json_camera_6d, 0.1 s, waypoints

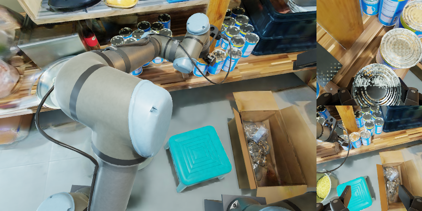R 386 -96 420, 6 0 100, 100 5 -6, 87. L 228 -229 860, 32 14 93, 71 61 -34, 75. Camera 763, -4 -45 -89
{"right": {"position": [0.386, -0.096, 0.420], "rotation": [0.053, -0.999, -0.006, 0.997, 0.054, -0.057], "gripper": 0.087}, "left": {"position": [0.228, -0.229, 0.860], "rotation": [0.622, -0.778, -0.095, 0.713, 0.612, -0.342], "gripper": 0.075}}

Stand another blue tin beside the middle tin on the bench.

{"right": {"position": [0.386, -0.096, 0.420], "rotation": [0.053, -0.999, -0.006, 0.997, 0.054, -0.057], "gripper": 0.087}, "left": {"position": [0.228, -0.227, 0.864], "rotation": [0.623, -0.776, -0.093, 0.713, 0.613, -0.340], "gripper": 0.088}}
